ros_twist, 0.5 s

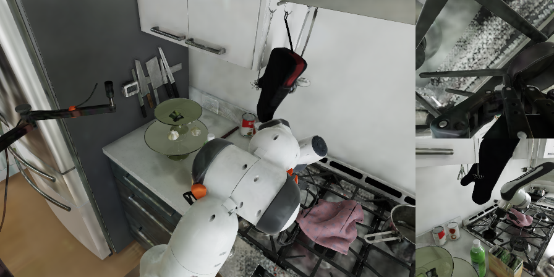R 648 159 82, 19 57 -80, -65 69 33, 7. Camera -117 -214 892, 56 53 -63, 70 -72 2

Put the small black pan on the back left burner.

twist: {linear: {x: 0.067, y: -0.123, z: 0.002}, angular: {x: 0.00, y: 0.00, z: -0.41}}
gripper: {position: 0.000}
